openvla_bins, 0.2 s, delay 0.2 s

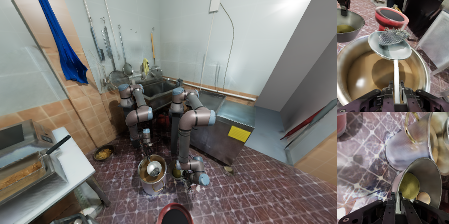R 149 632 977, -37 46 81, -52 -82 22, 10. L -219 509 1093, 11 98 -16, -83 0 -55, 17. Camera 600, 1 -84 -54

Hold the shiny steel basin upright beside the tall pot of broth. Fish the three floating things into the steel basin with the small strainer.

128 128 128 128 128 128 0 129 130 116 127 99 109 1
